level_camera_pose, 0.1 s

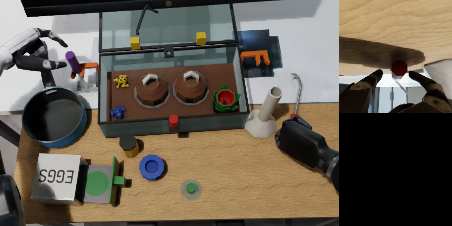R 279 858 325, 21 65 73, -96 1 27, 38, tips 16 90 172, 17 143 187, 0 93 117, -19 97 120, -36 103 117. L -263 691 452, 86 51 5, -5 0 100, 41, tips -4 89 165, -3 148 176, 10 97 112, 24 100 112, 41 104 109. Camera 874, -3 91 40, 100 4 0
R570715331521565573404501527038t500500500i500500500m500500500r500500500l500500500 L434673363586551505495500600041t500500500i500500500m500500500r500500500l500500500

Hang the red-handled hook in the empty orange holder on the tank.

R569716332521565573404501527039 L434673363586551505495500600048t500501500i500499500
